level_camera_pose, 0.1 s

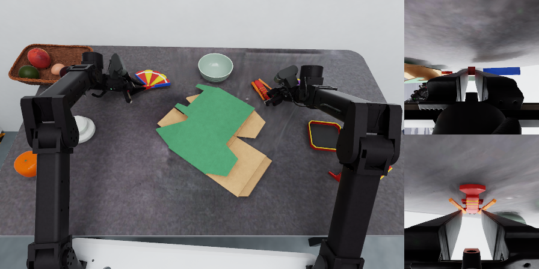R 278 676 606, -36 67 65, -86 2 -50, 28. L -206 679 624, 77 53 36, -41 -1 91, 12. Camera 717, 2 85 53, 100 -3 0
R569669402464567565414502450028 L448670406577553536459499591012

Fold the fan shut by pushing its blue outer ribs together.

R570669402464567565414502450028 L461659402585545529476484596000
